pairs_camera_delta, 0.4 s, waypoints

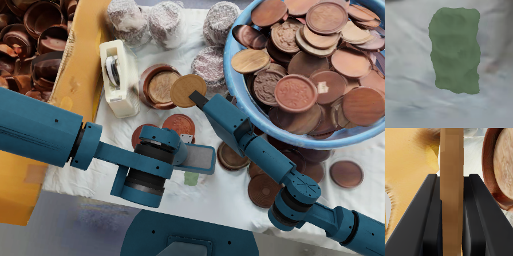R 10 -67 663, -63 -59 50, 30 41 86, 7. L -13 86 693, 11 24 96, 98 13 -14, 72. Camera 768, -12 -24 -96

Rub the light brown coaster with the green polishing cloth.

R: position x=-1 y=-1 z=+0 rotation rx=+0.1 ry=-0.3 rz=-1.5 grip=-7 | L: position x=+3 y=+2 z=+0 rotation rx=-0.3 ry=-0.3 rz=-1.4
